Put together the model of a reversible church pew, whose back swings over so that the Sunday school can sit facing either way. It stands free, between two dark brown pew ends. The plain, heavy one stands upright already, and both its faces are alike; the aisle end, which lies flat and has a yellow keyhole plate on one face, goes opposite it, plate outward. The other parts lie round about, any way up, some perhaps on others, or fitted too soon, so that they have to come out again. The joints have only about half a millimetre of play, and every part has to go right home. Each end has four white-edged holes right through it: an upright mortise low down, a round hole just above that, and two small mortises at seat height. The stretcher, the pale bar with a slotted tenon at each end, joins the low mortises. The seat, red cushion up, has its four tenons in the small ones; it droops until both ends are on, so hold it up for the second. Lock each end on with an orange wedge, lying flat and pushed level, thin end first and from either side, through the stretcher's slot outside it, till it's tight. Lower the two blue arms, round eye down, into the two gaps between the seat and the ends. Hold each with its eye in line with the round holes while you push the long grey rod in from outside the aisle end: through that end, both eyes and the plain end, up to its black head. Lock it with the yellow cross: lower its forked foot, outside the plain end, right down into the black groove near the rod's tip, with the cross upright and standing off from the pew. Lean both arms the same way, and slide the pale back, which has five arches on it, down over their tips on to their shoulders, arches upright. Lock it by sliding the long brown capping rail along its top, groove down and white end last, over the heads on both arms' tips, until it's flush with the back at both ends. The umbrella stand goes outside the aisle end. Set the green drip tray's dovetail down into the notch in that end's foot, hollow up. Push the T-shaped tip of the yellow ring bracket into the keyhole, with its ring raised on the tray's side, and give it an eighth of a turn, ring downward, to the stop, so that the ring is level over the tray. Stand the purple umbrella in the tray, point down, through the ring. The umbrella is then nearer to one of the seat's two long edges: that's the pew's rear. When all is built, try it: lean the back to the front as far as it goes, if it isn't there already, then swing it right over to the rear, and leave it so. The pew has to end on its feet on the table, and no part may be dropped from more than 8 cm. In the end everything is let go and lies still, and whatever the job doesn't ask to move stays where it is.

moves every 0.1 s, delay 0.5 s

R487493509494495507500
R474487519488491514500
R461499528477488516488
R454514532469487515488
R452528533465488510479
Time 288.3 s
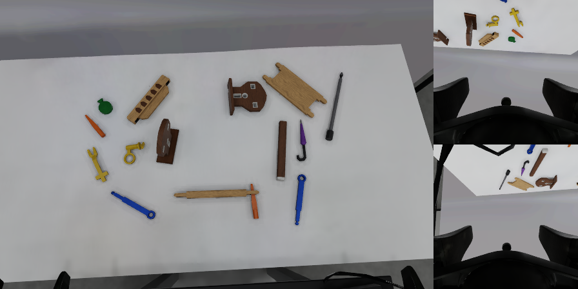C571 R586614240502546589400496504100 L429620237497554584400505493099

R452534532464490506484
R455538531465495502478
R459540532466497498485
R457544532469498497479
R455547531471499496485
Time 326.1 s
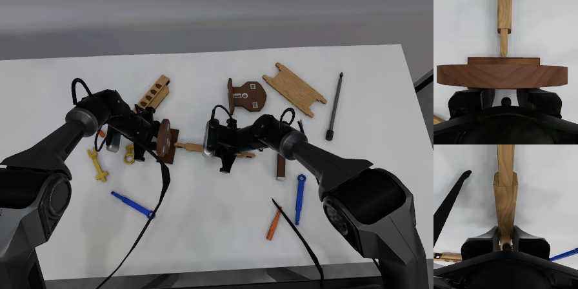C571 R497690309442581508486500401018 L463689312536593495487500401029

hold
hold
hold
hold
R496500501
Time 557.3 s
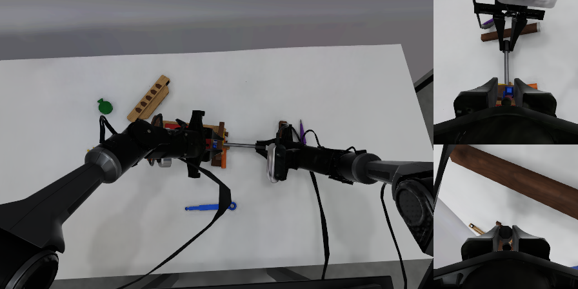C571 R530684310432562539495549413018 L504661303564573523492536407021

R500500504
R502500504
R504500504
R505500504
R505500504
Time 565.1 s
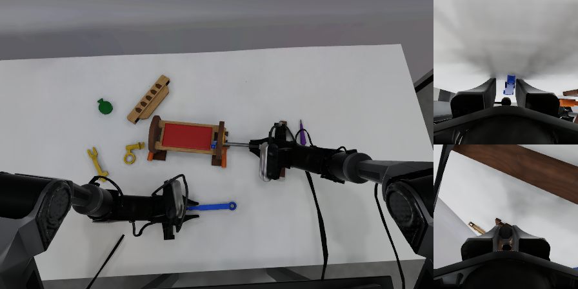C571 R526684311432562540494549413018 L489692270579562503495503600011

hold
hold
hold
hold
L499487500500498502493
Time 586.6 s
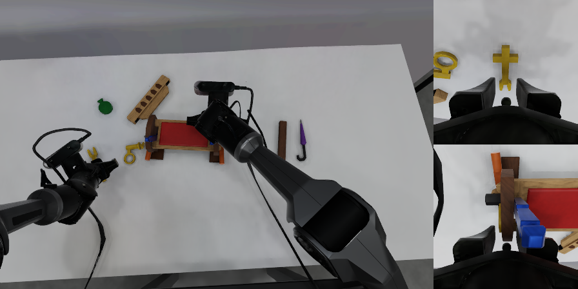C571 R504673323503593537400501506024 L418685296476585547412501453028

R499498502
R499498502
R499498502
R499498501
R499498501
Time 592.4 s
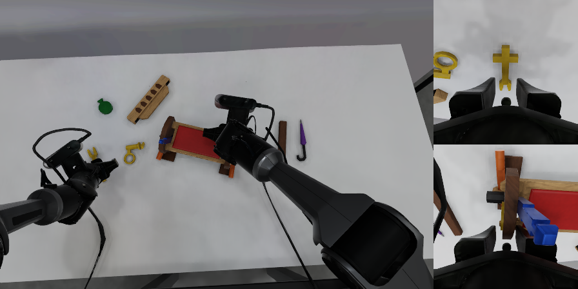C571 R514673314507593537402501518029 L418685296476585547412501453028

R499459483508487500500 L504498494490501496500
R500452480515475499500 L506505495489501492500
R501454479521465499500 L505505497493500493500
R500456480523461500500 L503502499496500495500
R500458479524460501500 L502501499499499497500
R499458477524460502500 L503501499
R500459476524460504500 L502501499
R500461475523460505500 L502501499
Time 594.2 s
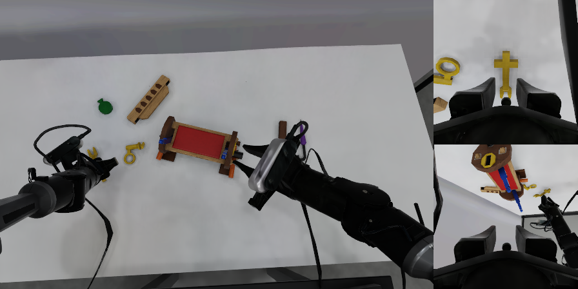C571 R512630287423546545455511411029 L419685294481591537412501453028

R499502495501495500500
R501501498
hold
hold
L498506502
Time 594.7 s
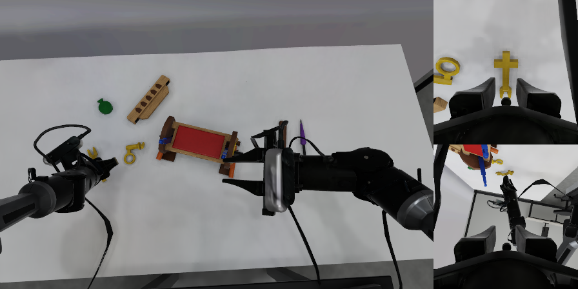C571 R505626280407535510498521402029 L419685294481591537412501452028

L497511504
L497514506
L498513507
L499507508
L499505508
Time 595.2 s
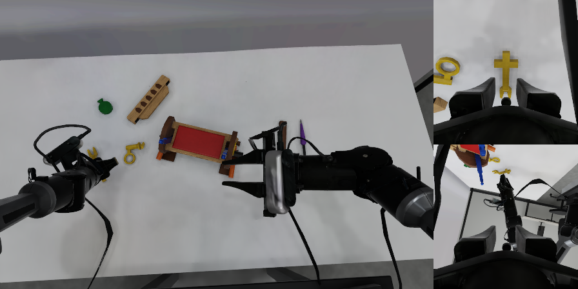C571 R505626279407535508500522402029 L419685294481591537412501452028

L499506509
L498507509
L498507509
L498507509
L499504508
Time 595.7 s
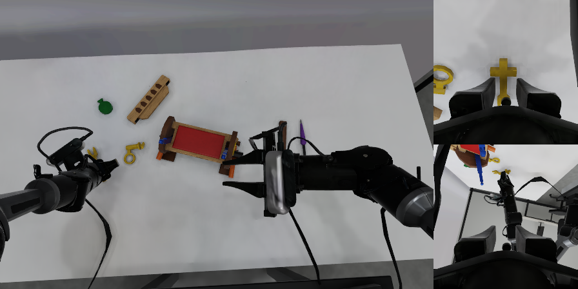C571 R505626279407535508500522402029 L418690295481592536412500453028

L499501506
L499500505
L498500505
L498499505501500500472
L498499505501500500472
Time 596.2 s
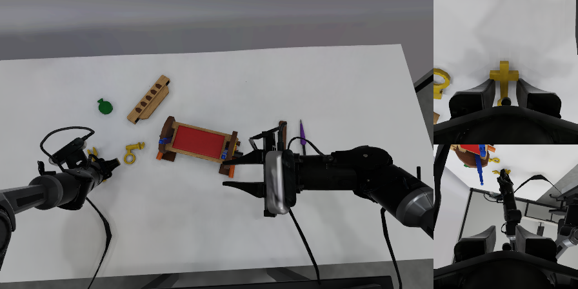C571 R505626279407535508500522402029 L418693296482592535412501453028

L499499504501500501487
L500500503500500501492
L500500502500500500492
L501500501500501500492
hold
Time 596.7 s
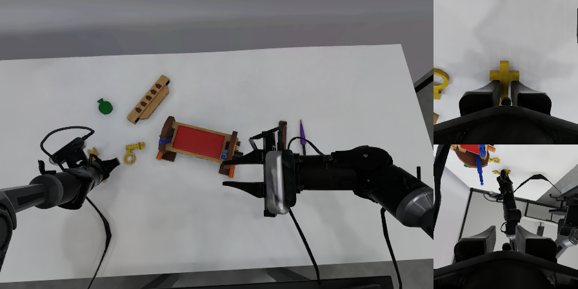C571 R505626279407535508500522402029 L417693297482591536412501452009

hold
hold
hold
R484506502500500500495 L501486499501499498492
R467513504501500500495 L502471499502497496492
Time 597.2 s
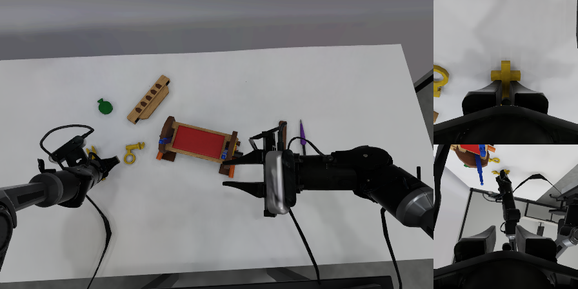C571 R505626279407535508500522402029 L417693297482591536412501452009

R471510504 L510455497508490485492
R483504505 L517447494512483475492
R495499506 L527449490512479466492
R498497506 L535452488510480462492
R498498504 L543455486507481459492
R498498504 L548457485504482457492
R499498503 L553460483498485457492
R499499502 L556462482495489457492
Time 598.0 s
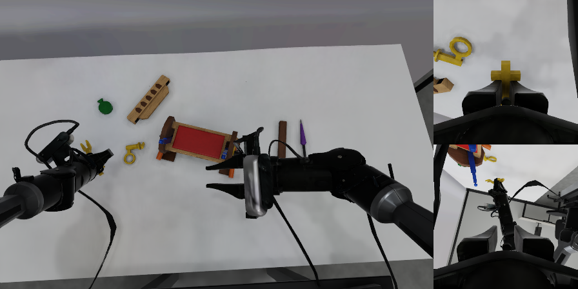C571 R497630279407536506502522403025 L422678297494589545422524443009

L559464480490491457492
L561465479487494458492
L564467478481497459492
L567468478478501461492
L569469479474505464492
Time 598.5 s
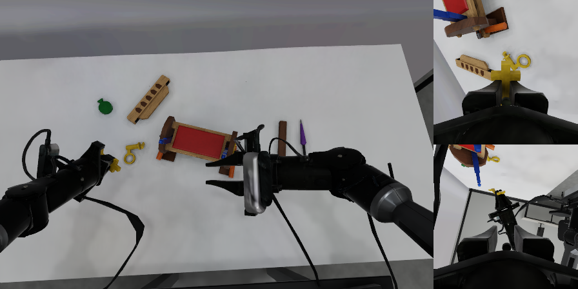C571 R497630280407536508500523403025 L442661294530578554465562430009

L570473479471509467492
L565481480471511474492
L559487481473512479492
L537492487483509487492
L519495492491505493492
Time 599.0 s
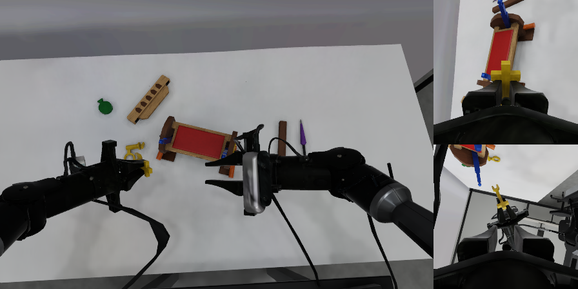C571 R497630280407535508500523403025 L469648287568562540503552415009

L506496496497502497492
L503496498
L503497498
L503497497
L502497498
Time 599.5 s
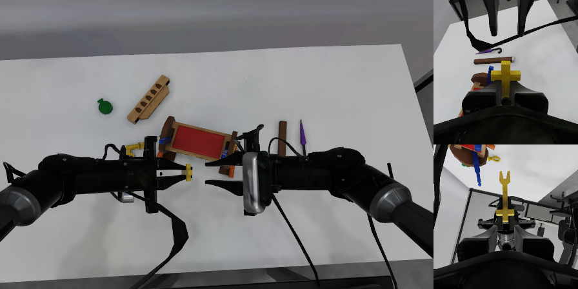C571 R497630280407535508500523403025 L489644282586549514502524403009

L502498499
L501499499
hold
hold
hold
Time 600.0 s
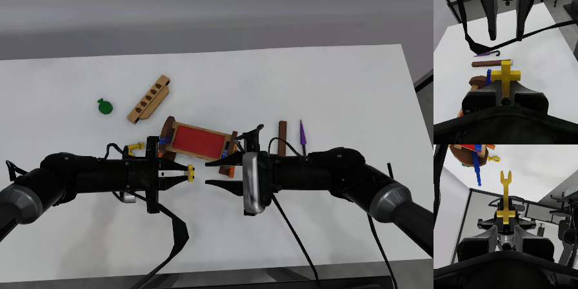C571 R497630280407535508500523403025 L489643281586548514502524403009

R494504501
R490507502500499501500
R487509502
R489508502
R490506502
R491504502
R492503502
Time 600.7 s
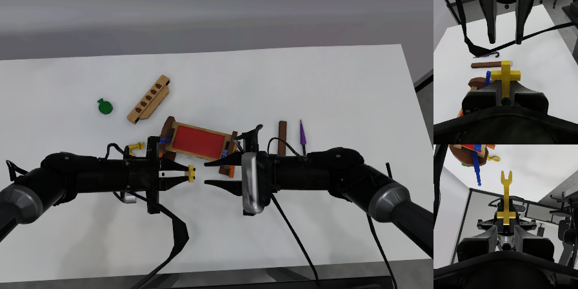C571 R496630280407535508501523403025 L490643281587548513502523403009

R492503501
R492504501
R494503501
R497502501
hold
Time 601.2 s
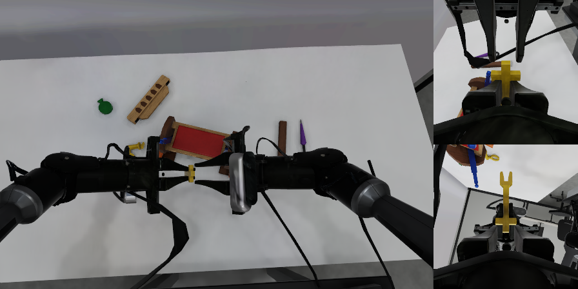C571 R491633280406535507501523403025 L490643281587548513502523403009

hold
hold
R500500500500500500476
R500500500500500500476
R500500500500500500490
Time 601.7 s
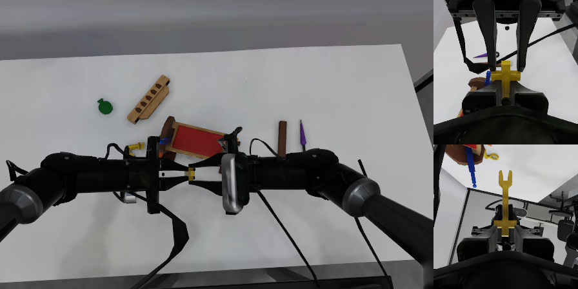C571 R489634280406535507501523403025 L490643281587548513502523403009

R500500500500500500492
R500500500500500500492
R500500500500500500492
hold
hold
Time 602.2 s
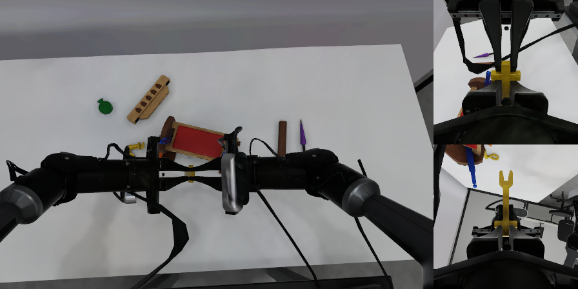C571 R489634280406535507501523403009 L490643281587548513502523403009

hold
hold
L500500500500500500516
L500500500500500500516
L500500501500500500511
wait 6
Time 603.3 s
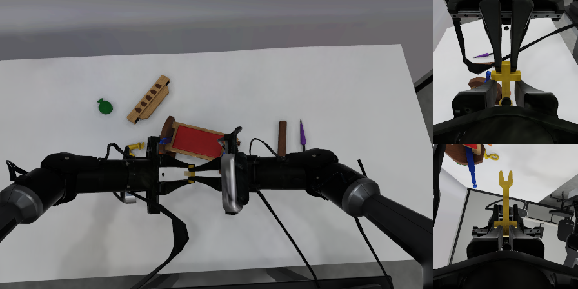C571 R489634280407535507501523403010 L490643281587548513502524403023

hold
L487493499
L474485497
R495488507508509499492 L463476497509501505500
R490476514516519499492 L458470497519503510500
R482473526520527495492 L455471499527505517500
R477474535519530492492 L453474500531506522500
R475483542510530489492 L450478503532506526500
R473488545503528488492 L447480507533506529500
R474497544493523489492 L444483509531506531500
R475506541487518489492 L442484510530506533500
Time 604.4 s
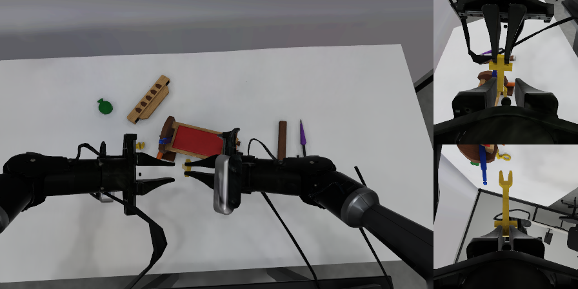C571 R485630285410534526487536408010 L477634280583552519498536407023

R477510537481511493492 L441485509527507535500
R478512533479505496492 L440486509526507537500
R477514528476497501492 L439487508523508539500
R479516528475493504492 L437488507521509540500
R486522524476486507492 L438489504517510540500
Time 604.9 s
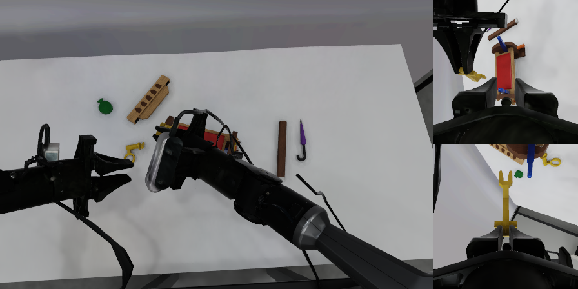C571 R472626302432545558462546420010 L457627280564570534470562428023

R490527520476482510492 L438490502514511541500
R496528511483485509492 L441493497511513541500
R500527504489489506492 L443496493508514541500
R501514500496495503492 L455502484505515538500
R499502499499497502492 L465509476501516534500
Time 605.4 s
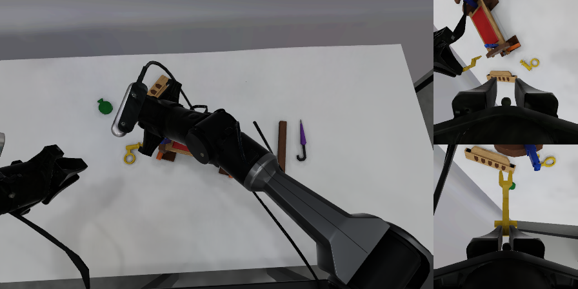C571 R461633315432562539463518409009 L434625280531583546431553450023

R499495499 L478506483501511522500
R500494499 L488500494502506513500
R500496500 L494495502504503506500
R501496500 L496494504504501504500
R501496500 L496495504504501503500
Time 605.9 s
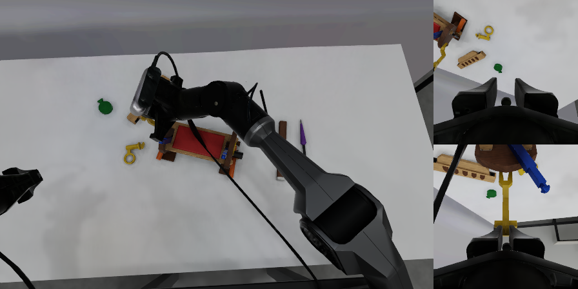C571 R460644318424562519475499403009 L415626273497589546406513469023

R501496500 L496495504504501503500
R501497501 L497496503503501503500
R501497501 L497497502
R501497501 L499499501
R501497501
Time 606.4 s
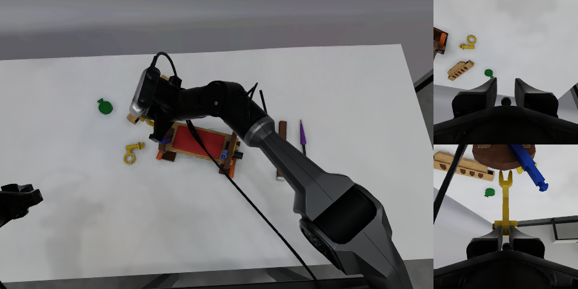C571 R460644318423561518476499403009 L413627271492589545403504475023

R501497501
R500497501
R500498500
hold
hold
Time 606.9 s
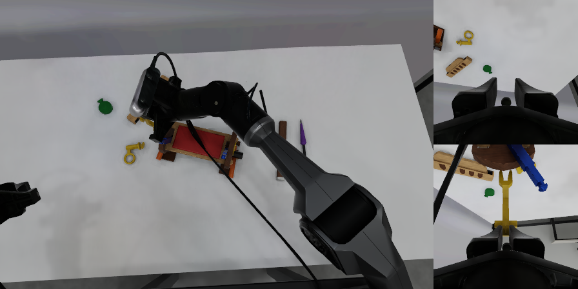C571 R460644318423561518476499403009 L412626272490587548403502475023

hold
hold
hold
R503506500501501500492
R505511500501502500492
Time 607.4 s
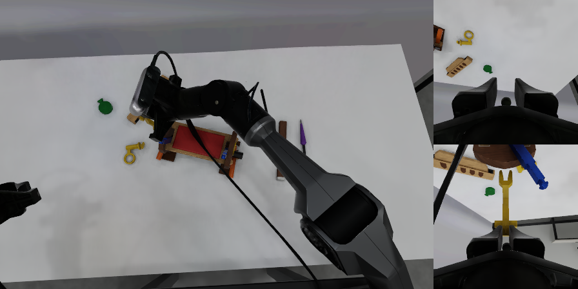C571 R460643318423561518476499403009 L412626272490587548403502476023

R506516500
R507517501
R505518502
R502517503
R501516504
R501513503
R501515503
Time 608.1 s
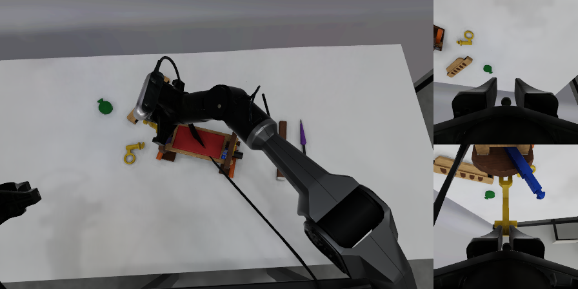C571 R462647317423561519475499403009 L412626272490587548403502476023

R501518502
R501520502
R502521502
R501521501
R501519501
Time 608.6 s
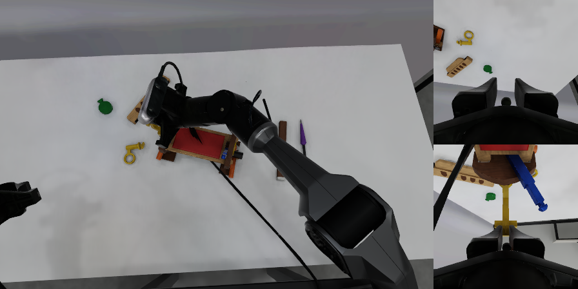C571 R462649317422559520475500403009 L412626272490587548403502476023

R502515501
R501513501
R501511501
R501510501
R501510501
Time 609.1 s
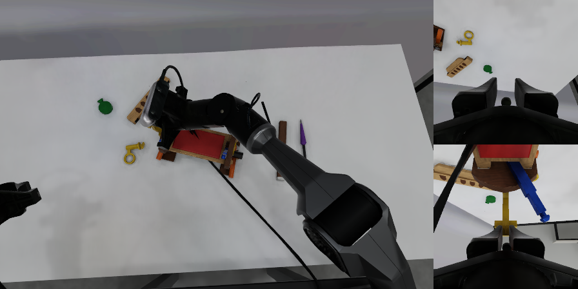C571 R462653317422559520475500403009 L412626272490587548403502476023

R501509501
R501506500
R500503500
hold
hold
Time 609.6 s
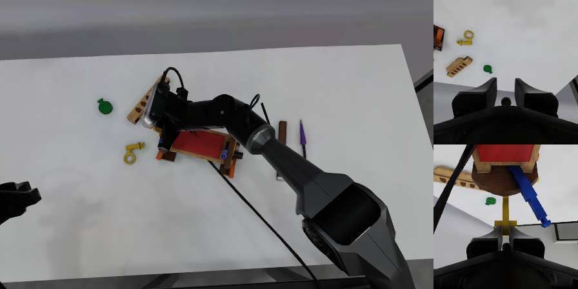C571 R462654317423560520475500403009 L412626272490587548403502476023

R500503500
R500506500
R500509500
R500510500
R500510500
R500510500
R500507500
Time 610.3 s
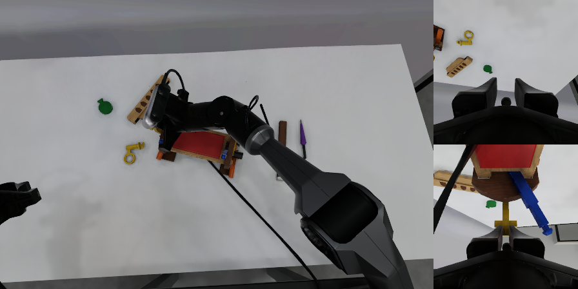C571 R462656317423560520475500403009 L412626272490587548403502476023

R499507500
R499507500
R499506500
R499504500
hold
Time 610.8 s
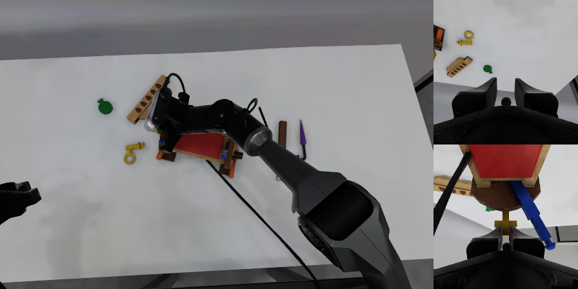C571 R462660318423560520474500403009 L412626272490587548403502476023

hold
hold
R500501500500500499514
R500501499500500499509
R500501499500500500505
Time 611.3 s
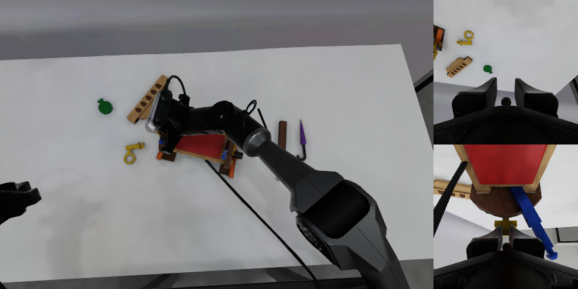C571 R462662318423560520474500403009 L412626272490587548403502476024

hold
hold
hold
hold
hold
hold
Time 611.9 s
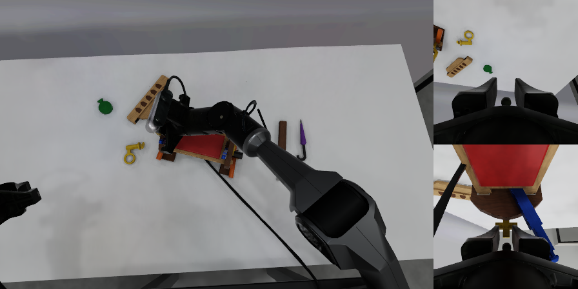C571 R463663318423561521474500403018 L412626272490587548403502476024

hold
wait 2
R511490496 L499495517501503499500
R522482493 L499490534502505499500
R534471489504506493500 L499505552501513497512
R542462488508513487500 L500523561500518494512
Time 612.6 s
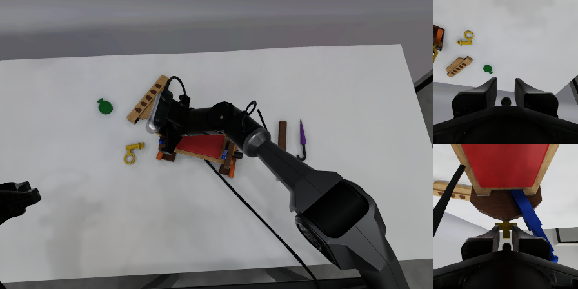C571 R463663318423561520474500403018 L412626272490587548403502476024

R548459483513519485500 L501540563501521494514
R552462478516520484500 L501546562503522494509
R552469472518517489513 L500548561506520496512
R552473471519514494513 L500548561508519497509
R551475470519508501518 L500549560509516499510
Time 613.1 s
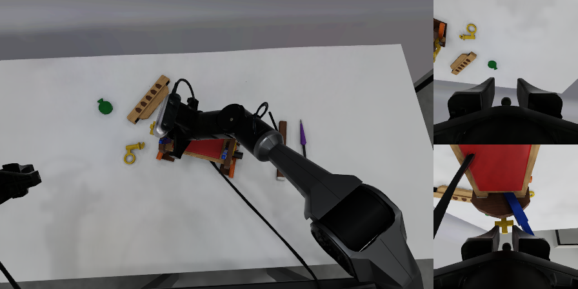C571 R472657313429565525470503405018 L412629284498588548401505487035

R547476476517506505512 L499550558509515501506
R532480482513502507506 L498533540507509502500
R530481478510499513512 L499534539507509503500
R536480472508496518512 L502540544507509504500
R539481467502495524511 L504551551507510505500
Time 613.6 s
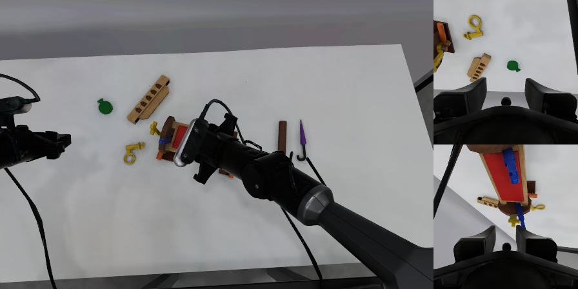C571 R495644300448566554452530417036 L413651308519585549402513516054

R536483465496493527506 L507556552506509504500
R526487467487490528500 L508550545504507502500
R518490469481487528500 L509544539502505501500
R501497477476483523500 L506526524
R488503484474479519500 L503511513
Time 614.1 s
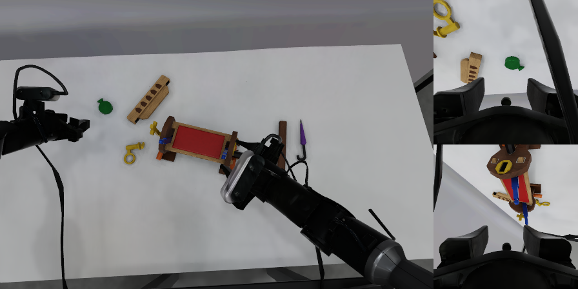C571 R513638289439550562446532422055 L413669326523582552405507531057

R487506492481484511500 L501503506
R493504496489491506500 L500500505
R498502499496496502500 L500501504
L500501503
R500501502 L501501502
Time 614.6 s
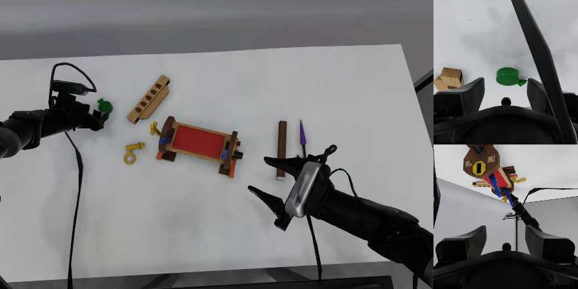C571 R521634280418538543452496412057 L415686338524582552407503538057

R500501502
hold
hold
hold
hold
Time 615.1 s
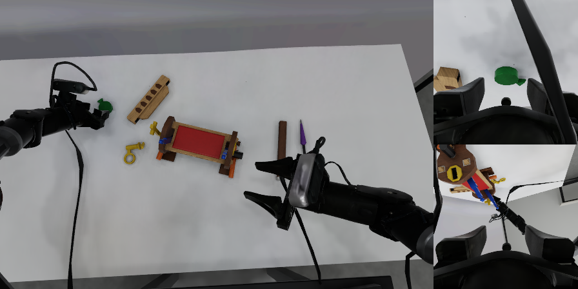C571 R518635278412536530462482409057 L415686339524581553408503538057

hold
L502506504
L503510507
L504512508
L504511507
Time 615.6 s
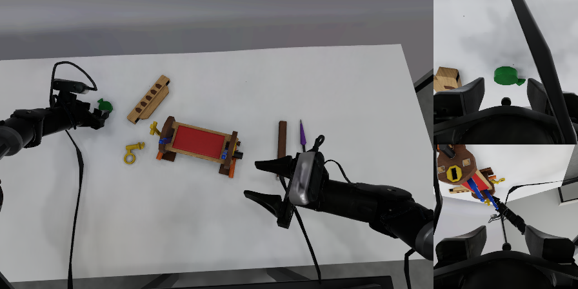C571 R518636279411536529463482409057 L415686339524581553408503538057

L502506505
L501504505
L501504505
L501506505
L502507505
L502507505
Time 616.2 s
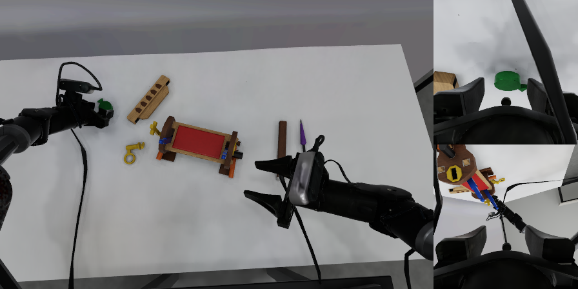C571 R518636279411536529463482409057 L417690342525581553408503539057

L501504503
L500502501
hold
hold
L499500500501500500468
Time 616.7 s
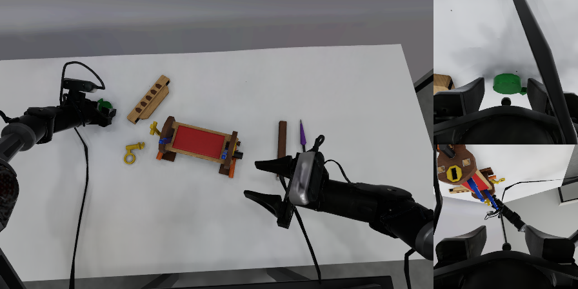C571 R518636279411536529463482409057 L418692344525581553408504538057

L499500500501500500468
L499501500501500500482
L499501499500500501487
L499501498500500501487
L499501498500500500487
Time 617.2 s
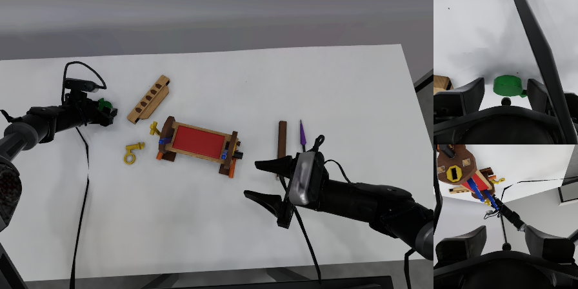C571 R518636279411536529463482409057 L418693344525581553407504538050

L500501498
hold
hold
hold
hold
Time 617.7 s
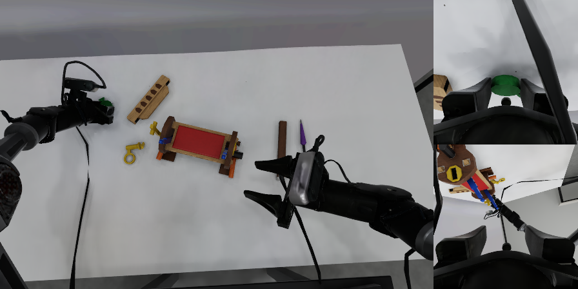C571 R518636279411536529463482409057 L418693345524580554407503537038

hold
R484506506500500500506 L499488498499499499490
R469513511499500500506 L499474497499498498490
R473511510 L505459483496492490490
R487506507 L512446471494486482490
R497502504 L523446459491483477490
R500501503 L530450453490482475490
R500501502 L536457451488483474490
